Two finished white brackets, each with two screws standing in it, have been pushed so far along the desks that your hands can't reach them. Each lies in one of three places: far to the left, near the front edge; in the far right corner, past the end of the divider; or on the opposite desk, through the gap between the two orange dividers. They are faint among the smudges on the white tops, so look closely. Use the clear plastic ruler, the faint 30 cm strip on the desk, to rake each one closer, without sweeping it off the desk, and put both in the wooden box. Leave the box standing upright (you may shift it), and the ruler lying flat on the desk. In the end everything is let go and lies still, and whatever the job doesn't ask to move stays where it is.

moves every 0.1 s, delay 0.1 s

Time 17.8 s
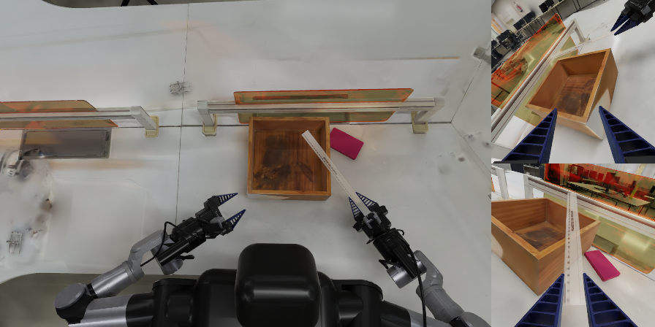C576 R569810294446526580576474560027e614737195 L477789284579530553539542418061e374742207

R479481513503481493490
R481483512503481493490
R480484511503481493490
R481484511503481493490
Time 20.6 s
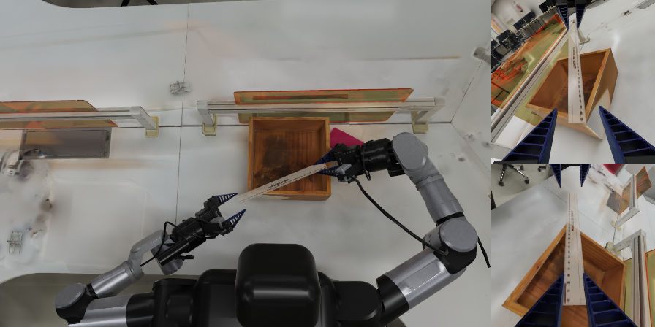C576 R535783309417555490462458582027e605726251 L477789284579530553539542418061e374742207

L502502503501500499500
L504505505
L504506506501501499494
L504506506501502499494
L505506507500502498494
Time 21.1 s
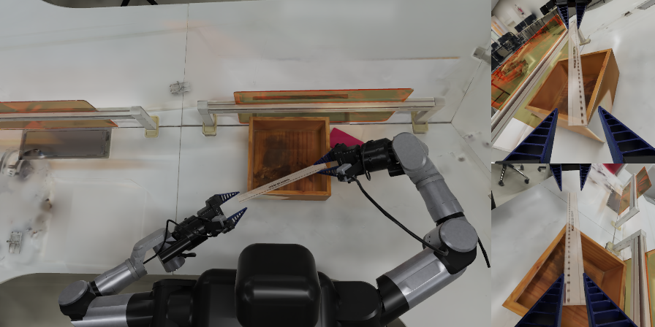C576 R535783309417555490462458582027e605725251 L478791286580528553539543418056e375745209

L505506506
L504505506500501499495
L504505505501501499500
L503504504
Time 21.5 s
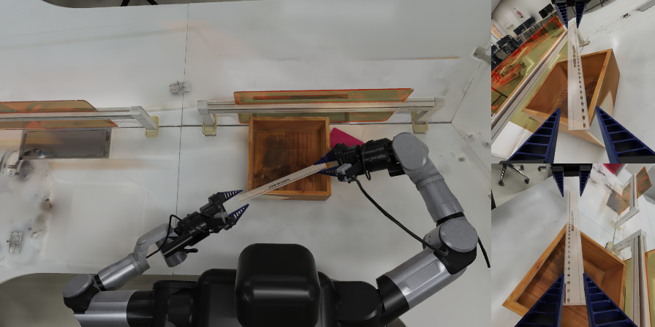C576 R535783309417556490462458582027e605725251 L480793289582526551538543418050e376747213

L503504503500500499500
L503503504500501498500
L503504504
L501503503500500499460
